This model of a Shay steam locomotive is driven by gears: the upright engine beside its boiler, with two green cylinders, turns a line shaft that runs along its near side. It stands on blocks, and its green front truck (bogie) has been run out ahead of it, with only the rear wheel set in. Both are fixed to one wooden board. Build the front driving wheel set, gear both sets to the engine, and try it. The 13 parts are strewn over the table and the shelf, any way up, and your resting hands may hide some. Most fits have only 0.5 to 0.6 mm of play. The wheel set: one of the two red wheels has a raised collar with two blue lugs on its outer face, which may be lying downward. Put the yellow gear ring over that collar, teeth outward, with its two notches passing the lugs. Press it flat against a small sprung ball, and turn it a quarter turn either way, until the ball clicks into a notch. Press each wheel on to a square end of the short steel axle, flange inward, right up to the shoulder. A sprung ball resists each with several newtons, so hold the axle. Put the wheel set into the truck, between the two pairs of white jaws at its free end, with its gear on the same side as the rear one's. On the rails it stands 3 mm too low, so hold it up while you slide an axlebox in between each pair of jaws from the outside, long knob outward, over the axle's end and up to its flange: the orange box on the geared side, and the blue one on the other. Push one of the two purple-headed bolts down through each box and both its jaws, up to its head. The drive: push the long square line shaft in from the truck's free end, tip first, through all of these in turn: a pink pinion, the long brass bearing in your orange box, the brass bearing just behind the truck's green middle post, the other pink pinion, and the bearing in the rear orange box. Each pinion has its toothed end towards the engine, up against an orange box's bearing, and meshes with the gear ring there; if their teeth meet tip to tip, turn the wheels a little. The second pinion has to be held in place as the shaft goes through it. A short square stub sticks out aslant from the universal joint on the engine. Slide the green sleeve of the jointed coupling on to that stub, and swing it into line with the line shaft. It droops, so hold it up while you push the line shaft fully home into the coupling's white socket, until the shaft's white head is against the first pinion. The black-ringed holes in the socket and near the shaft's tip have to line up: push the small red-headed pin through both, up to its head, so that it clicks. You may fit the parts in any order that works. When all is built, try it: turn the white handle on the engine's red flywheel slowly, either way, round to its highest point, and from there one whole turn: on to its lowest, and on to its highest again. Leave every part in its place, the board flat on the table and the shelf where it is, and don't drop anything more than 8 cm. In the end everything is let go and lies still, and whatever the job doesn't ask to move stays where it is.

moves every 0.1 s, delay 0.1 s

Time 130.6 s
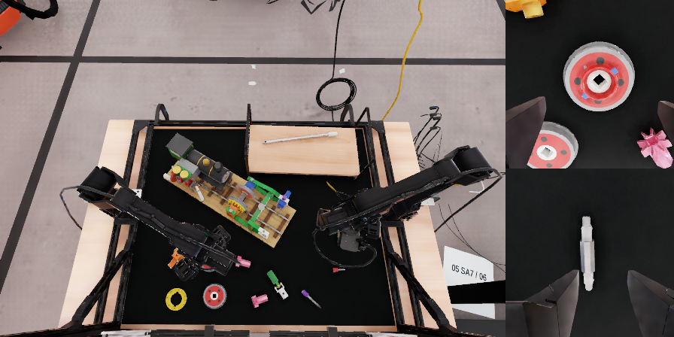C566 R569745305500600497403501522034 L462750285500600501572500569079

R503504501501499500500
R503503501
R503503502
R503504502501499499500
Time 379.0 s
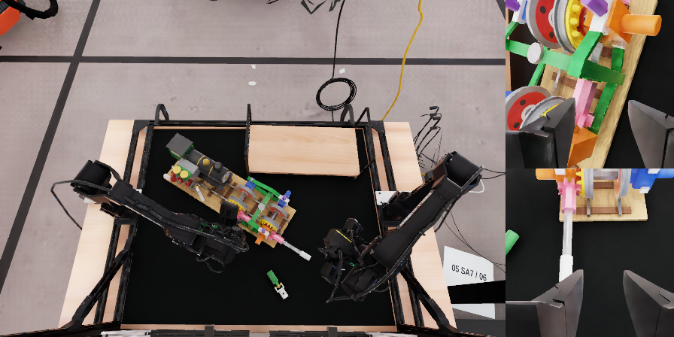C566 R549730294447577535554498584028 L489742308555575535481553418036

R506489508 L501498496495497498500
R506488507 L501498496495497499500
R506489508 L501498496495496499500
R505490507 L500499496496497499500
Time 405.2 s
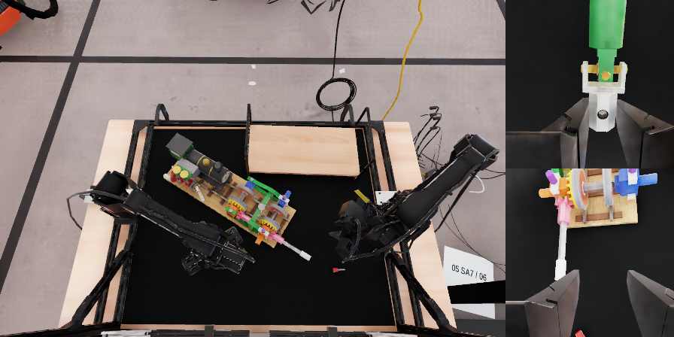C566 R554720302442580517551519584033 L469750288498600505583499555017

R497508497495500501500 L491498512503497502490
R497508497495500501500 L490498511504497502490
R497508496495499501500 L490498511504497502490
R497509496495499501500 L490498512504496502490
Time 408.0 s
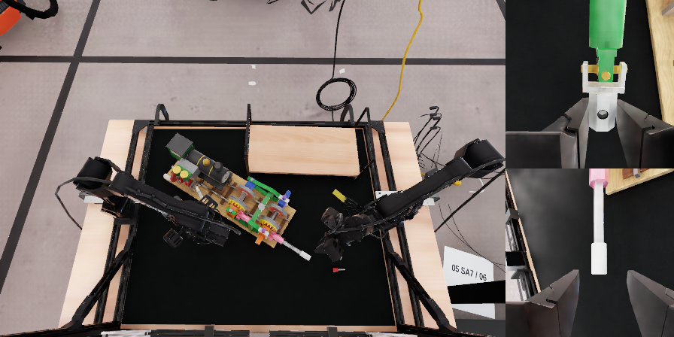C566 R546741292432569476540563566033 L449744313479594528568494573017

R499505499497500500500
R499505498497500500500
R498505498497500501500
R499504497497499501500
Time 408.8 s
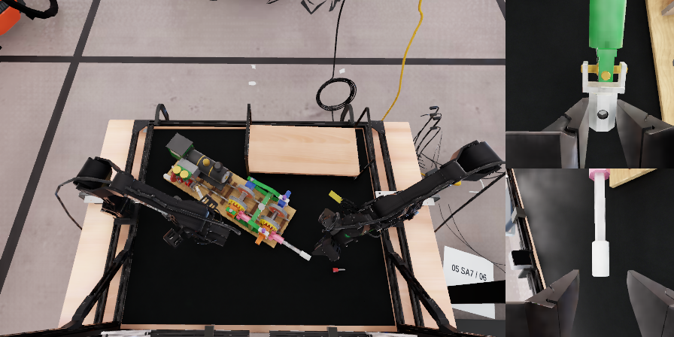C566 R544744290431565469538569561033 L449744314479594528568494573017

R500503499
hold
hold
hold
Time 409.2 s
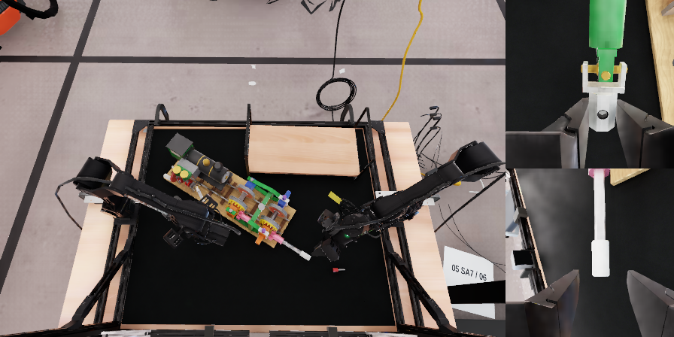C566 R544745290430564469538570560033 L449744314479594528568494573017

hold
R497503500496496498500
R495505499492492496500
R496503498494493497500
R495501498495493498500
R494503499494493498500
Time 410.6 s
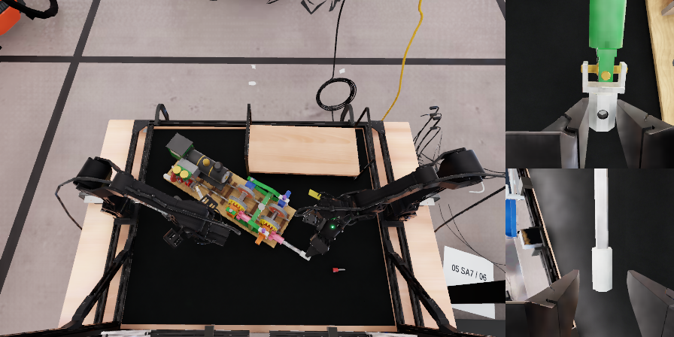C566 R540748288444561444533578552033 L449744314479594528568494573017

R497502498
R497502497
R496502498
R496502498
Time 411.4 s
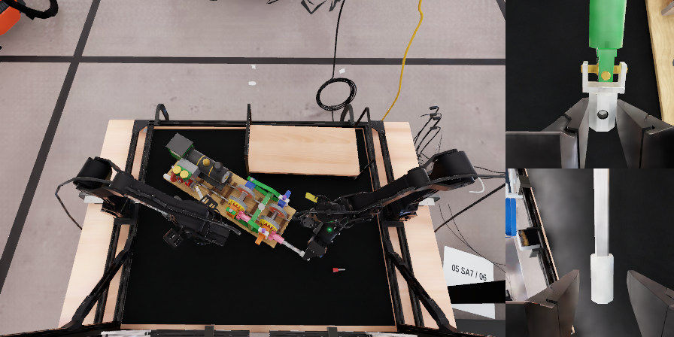C566 R538751286444561444533578553033 L449744314479594528568494573017

R500499500500499500473
R499499500500500500473
R499499499500500500484
R499499500500500500493
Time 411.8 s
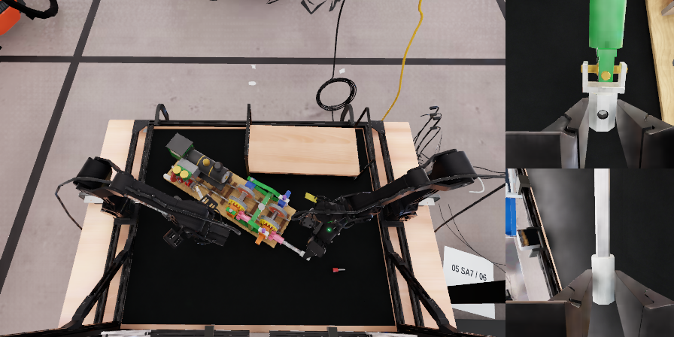C566 R538751286444561444533578553015 L449744314479594528568494573017

R500500500500499500493
R500500500500500500493
hold
hold
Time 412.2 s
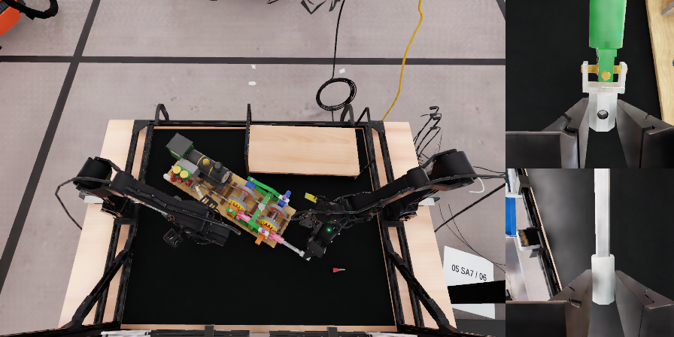C566 R538751286445561444533578553015 L449744314479594528568494573017

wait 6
R498500501
R497501502
R496500502
R498500502
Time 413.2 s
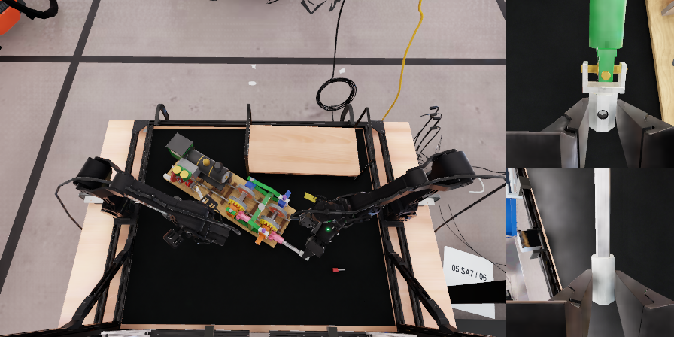C566 R537751287444561444533578552015 L449744314479594528568494573017

R499499501
hold
hold
hold
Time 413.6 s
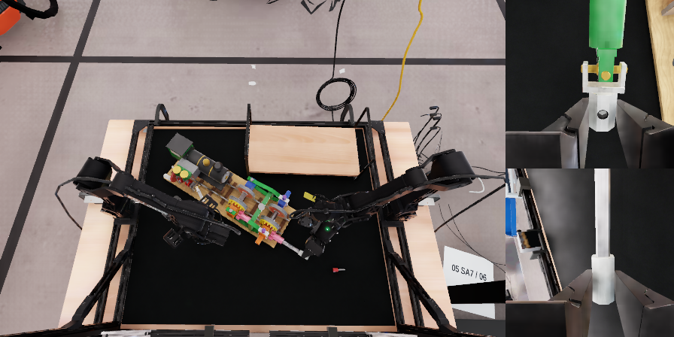C566 R537750287445561444533578553015 L449744314479594528568494573017

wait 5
L507500501499503499490
L512502501497507498490
L515502502496509497490
L515502501496508497490
L509501500498505498490
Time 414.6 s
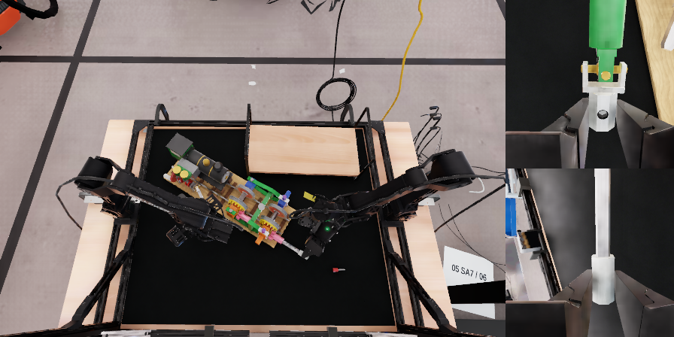C566 R537750287445561444533578553015 L453745314484595526574494567017

L509504498499503498490
L509507496499504499490
L512509495498505498490
L512508495498505498490
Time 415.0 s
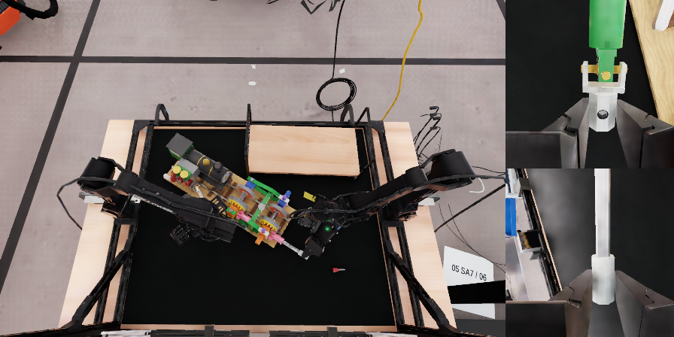C566 R537750287445561444533578553015 L457747313487596525577494563017

L511508496498504498490
L510507496498504498490
L509507496498503499490
L508506496499503499490
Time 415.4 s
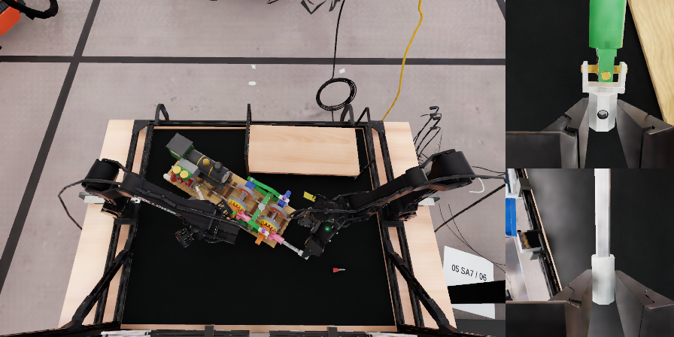C566 R537750287445561444533578553015 L461750311492597522581494558017

L507505497499503499490
L506505499499503499490
L505504501499503498490
L505504502499502498490
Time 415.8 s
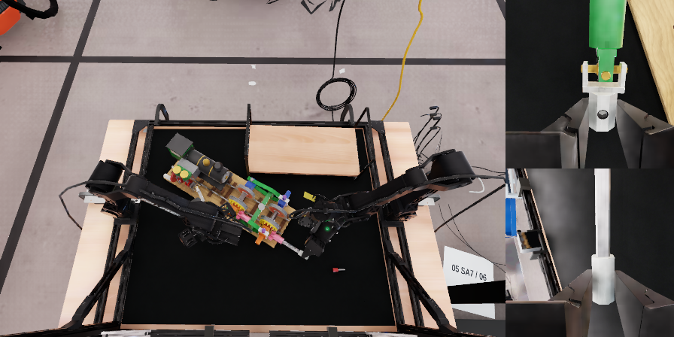C566 R537750287445561444533578553015 L463752311493597522583494555017

L504504502499502499490
L504504501500502499490
L503504501500502499490
L503503501499502499490
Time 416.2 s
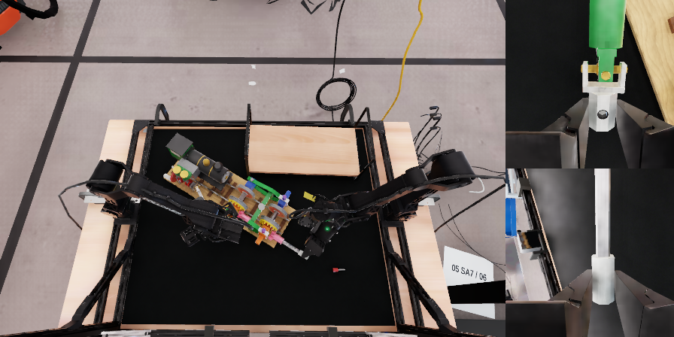C566 R537750287445561444533578553015 L465754312496598521584492553017

L504503502499502499490
L504503502500503499490
L503504502
L503504501499502499490
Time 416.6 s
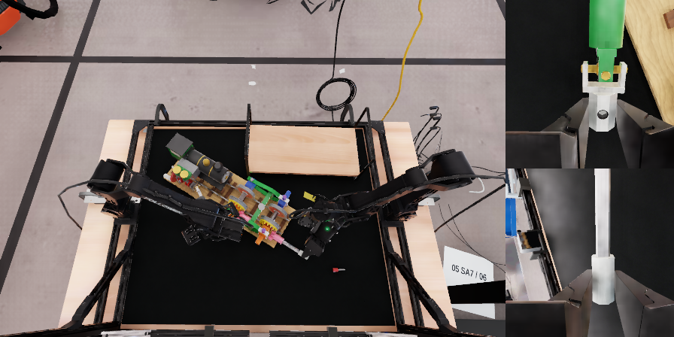C566 R537750287445561444533578553015 L466755312497598520586492551017

L503504501
L503503502499502499490
L503503502
L502502501
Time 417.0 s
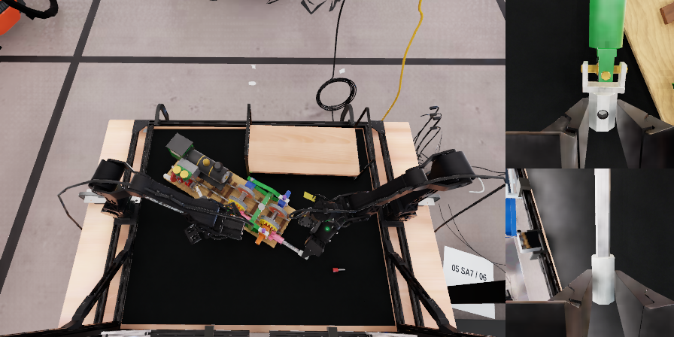C566 R537750287445561444533578553015 L467757313499598519587491548017

hold
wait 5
L499500503501501500490
L496500505
L496500506
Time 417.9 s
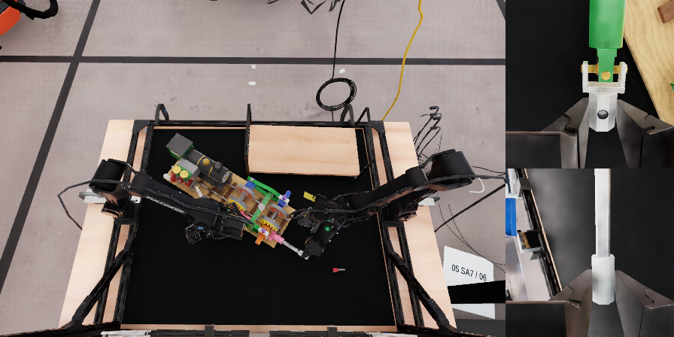C566 R537750287445561444533578553015 L467757314499598520587491548017

L498499505
L498499505
L497499505
L497499504
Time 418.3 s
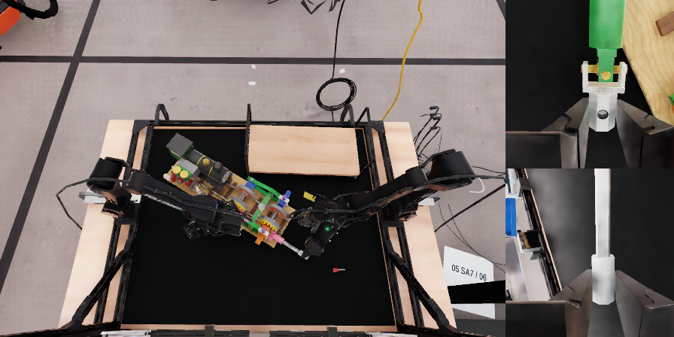C566 R537750287445561444533578553015 L466757316499598520588491548017

L498499504
L498499504
L498499505
L497499505
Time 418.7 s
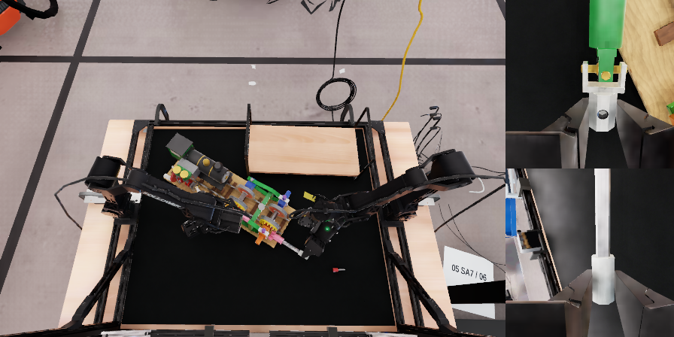C566 R537750287445561444533578553015 L465756317499598520588491548017

L498500505501497500490
L499500504501494499490
L500499504500493499490
L500499504500494499490
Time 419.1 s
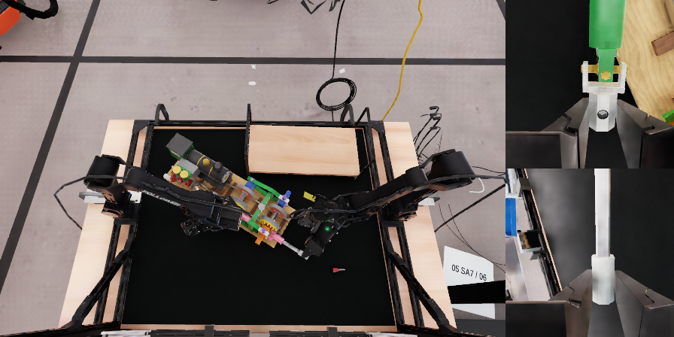C566 R537750287445561444533578553015 L465756319499598520585490551017

L499499503500494499490
L500499503500494498490
L499500502500496499490
hold
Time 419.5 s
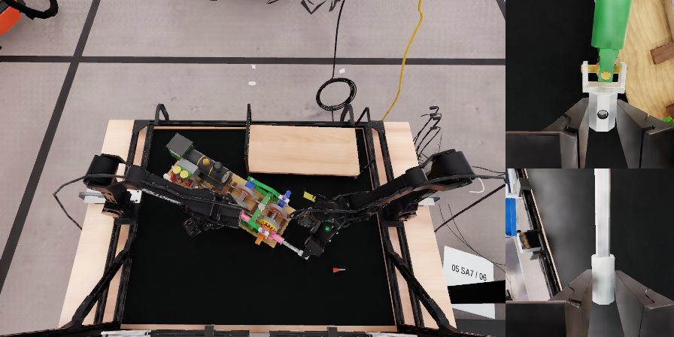C566 R537750287445561444533578553015 L465756320499598520581489558017

hold
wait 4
R499500501505500497490 L502498504499497499490
R498502502510500493490 L505496509498493498490
R497500502513500492490 L507495510498491497490
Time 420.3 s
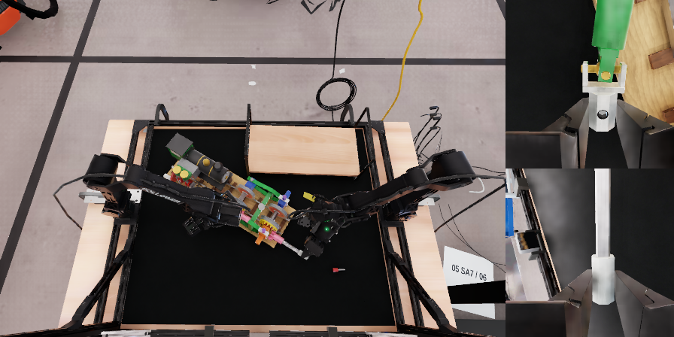C566 R536750287446565446535575556015 L465755321499598520579489561017

R498501502513500492490 L507495510498492496490
R498501502513501492490 L506496509498492496490
R497500503512501492490 L505496508498492497490
R498500502508500495490 L504497505499495498490
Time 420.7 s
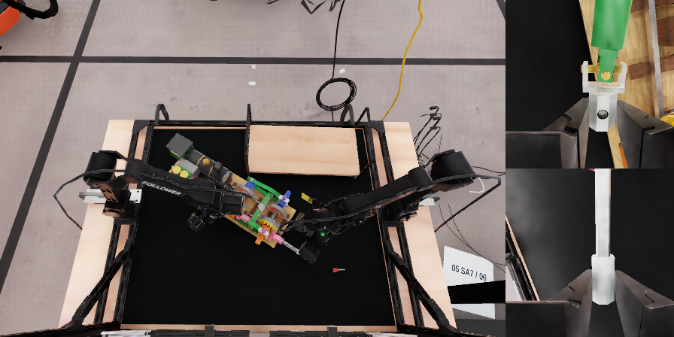C566 R536751288455579459543560568015 L468754325501599517570487570017

R498500502507500495490 L505497504499495498490
R498501502508500495490 L505497505499495498490
R498500502508500495490 L505497505499495498490
R498500501508500495490 L503498504499495498490
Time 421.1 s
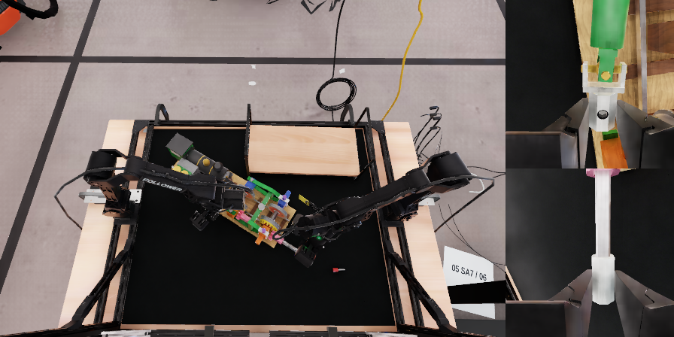C566 R535751289461586468547548574015 L469753327503599516565486575017

R498500502508500495490 L504498505499495497490
R498500502507500496490 L504498505499495498490
R500501501505500497490 L503498504499496499490
R499500501506500497490 L502498503499497498490
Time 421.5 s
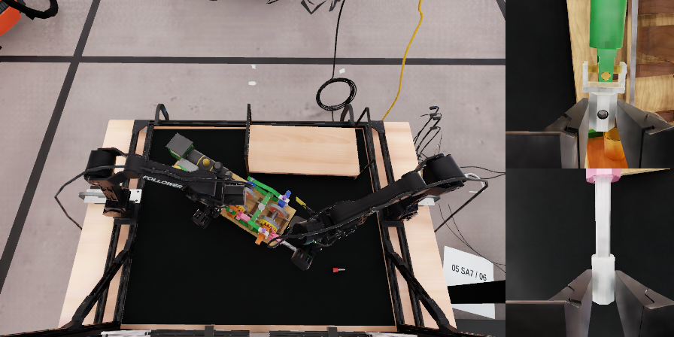C566 R534751289466591477549538578015 L471752329504599515559485579017

R499500501507501496490 L502499503500497498490
R498500502507501495490 L503498503500496498490
R498500502506500496490 L503498503500496499490
R497500502508500495490 L502499502
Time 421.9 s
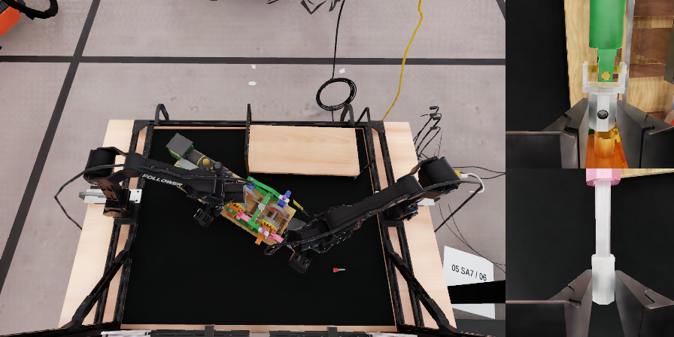C566 R534751290472595486552527581015 L472751330506599515554484583017

R498501502511500493490
R497500503513500492490
R497499503513500492490
R497499503513501492490
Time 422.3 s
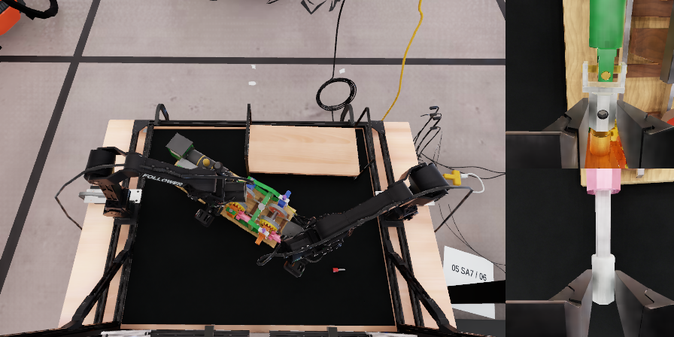C566 R533751291482598502553508584015 L472751330506599515554484583017

R497500503513501492490
R498500502512500493490
R498500502512500493490
R499500501507500496490
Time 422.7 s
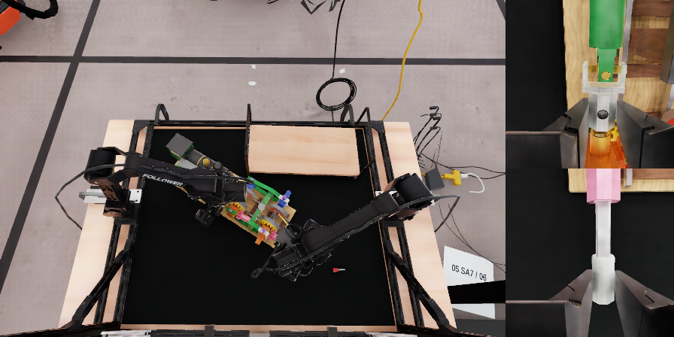C566 R532751292492598517553490584015 L472751330506599515554484583017

hold
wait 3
R498500501
R496499502
R496499503
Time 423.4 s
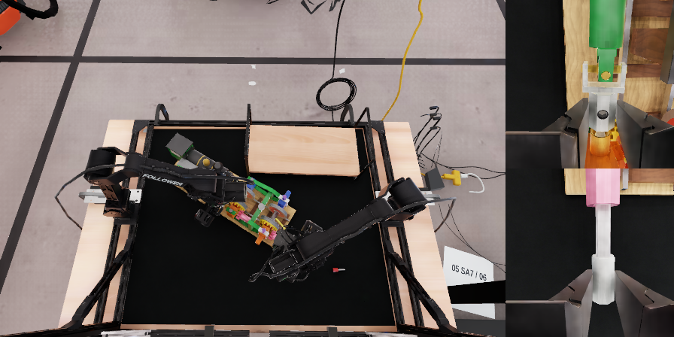C566 R531751292494598521553485583015 L472751330506599515554484583017

R496500503
R496500503
R496500502
R496500502
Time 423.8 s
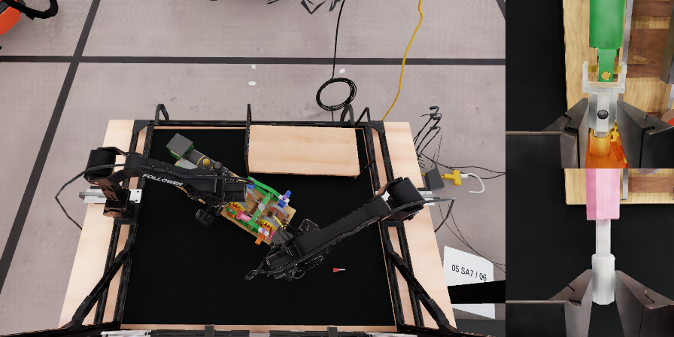C566 R530751293494598521553485584015 L472751330506599515554484583017

R496500503
R496500503
R497500502
R498500501
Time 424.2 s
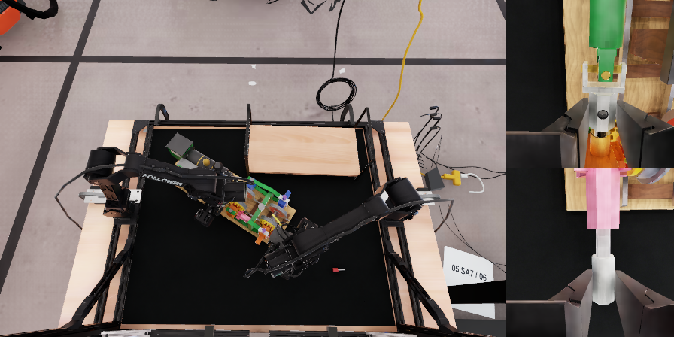C566 R529751294494598521553485584015 L472751330506599515554484583017

hold
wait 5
R498500501
R497500502 L501500499
R496500503 L500501499
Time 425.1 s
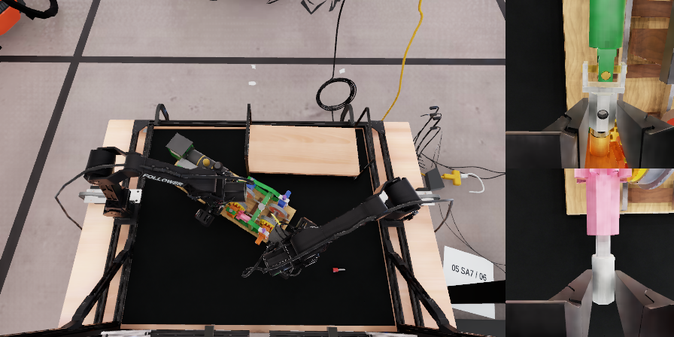C566 R528751295494598521553485583015 L472751330506599515554484583017

R497500503 L501500499
R497499501
R497500502499500500490 L502500499499500499490
R497500502 L502500499
